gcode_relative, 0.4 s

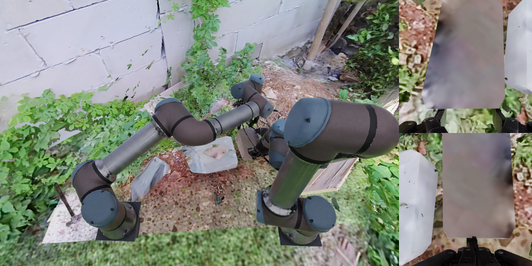R 339 -246 72, 4 19 -98, 10 -98 -19, 0. L 544 -214 37, -38 11 -92, -21 96 20, 66. Camera -194 9 1123, 54 3 -84, 3 -100 -2

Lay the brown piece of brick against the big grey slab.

T1 G91 G1 X-1.0 Y4.5 Z-0.6 A0.3 B-0.1 C-0.6 S0.0
T2 G91 G1 X-1.0 Y1.7 Z-0.9 A0.1 B0.0 C-0.9 S64.8
